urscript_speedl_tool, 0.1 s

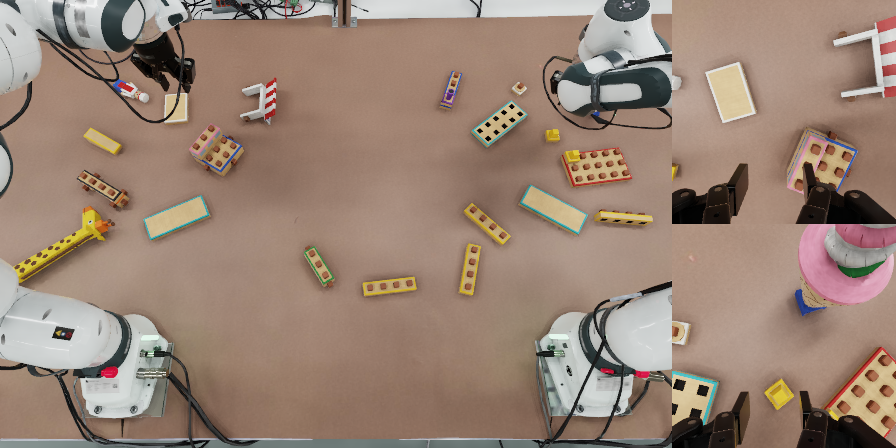R 583 911 662, 22 97 11, 81 -12 -58, 46. L -395 837 669, 0 100 -1, 98 0 -18, 50. Camera 1038, -1 94 35, 100 1 0

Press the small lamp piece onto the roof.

speedl(in_tool([-0.005, 0.011, 0.039, 0.17, -0.18, -0.60]), a=5) # right
rq_move(127) # right
speedl(in_tool([0.000, 0.000, 0.000, 0.00, 0.00, 0.00]), a=5) # left
rq_move(114) # left
